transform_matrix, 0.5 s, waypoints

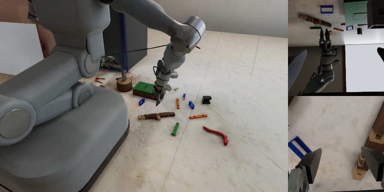R 216 -334 81, 0 25 -97, -67 -72 -19, 63. L 347 46 212, -12 -89 -45, 99 -12 -2, 101. Camera -670 -640 755, 76 33 -56, 40 -92 0
right matrix: 0.745 -0.667 0.003 0.216 -0.647 -0.721 0.249 -0.334 -0.164 -0.187 -0.969 0.081; gripper: 0.063
left matrix: 0.040 0.992 -0.117 0.347 0.444 -0.122 -0.888 0.046 -0.895 -0.016 -0.446 0.212; gripper: 0.101

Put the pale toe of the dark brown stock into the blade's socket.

right matrix: 0.539 -0.830 -0.142 0.181 -0.801 -0.557 0.218 -0.393 -0.260 -0.004 -0.966 0.072
left matrix: 0.039 0.993 -0.116 0.347 0.445 -0.121 -0.887 0.046 -0.895 -0.016 -0.446 0.212
